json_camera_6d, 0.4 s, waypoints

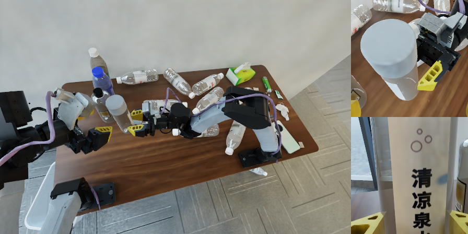R -168 22 600, -98 1 -21, -12 -85 51, 42. L -213 10 441, 50 -26 83, 75 60 -28, 79. Camera 687, 13 -47 -87
{"right": {"position": [-0.168, 0.022, 0.600], "rotation": [0.176, -0.521, -0.835, -0.123, -0.853, 0.507], "gripper": 0.042}, "left": {"position": [-0.213, 0.010, 0.441], "rotation": [0.421, -0.762, -0.493, 0.754, 0.596, -0.276], "gripper": 0.079}}

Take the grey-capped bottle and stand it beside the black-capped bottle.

{"right": {"position": [-0.168, 0.027, 0.581], "rotation": [0.246, -0.468, -0.849, -0.180, -0.883, 0.434], "gripper": 0.036}, "left": {"position": [-0.212, 0.010, 0.441], "rotation": [0.421, -0.762, -0.492, 0.755, 0.595, -0.276], "gripper": 0.079}}
